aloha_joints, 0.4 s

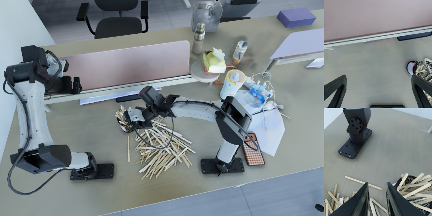R joints 56 98 68 -17 -39 -45, 156 113 165, -23 79 -57, 92 37 15, 27. L joints 13 76 98 -84 6 12, 271 355 312, 47 1 -88, -1 -100 -1, 98. Camera -200 -24 896, 52 -1 -85, -4 -100 -1
[0.228, 1.328, 1.714, -1.473, 0.096, 0.209, 1.00, 0.982, 1.705, 1.188, -0.303, -0.678, -0.782, 0.27]

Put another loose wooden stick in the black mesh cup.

[0.228, 1.328, 1.714, -1.473, 0.096, 0.209, 1.00, 1.074, 1.847, 1.433, -0.637, -0.569, -1.169, 0.29]
